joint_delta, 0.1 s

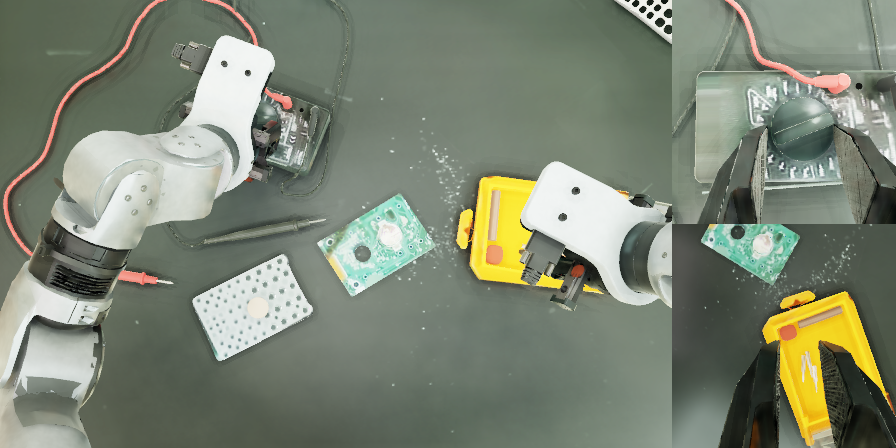R joints -70 -98 70 -26 68 35 32, 241 -161 104, 24 47 -85, 88 -47 -1, 20. L joints -56 29 -23 11 -71 76 32, 366 75 33, 50 -21 -84, -37 -93 1, 35. Camera 148 -11 714, 17 2 -98, 0 -100 -2

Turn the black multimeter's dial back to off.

R500500500500500500500499 L541409605499423510740489
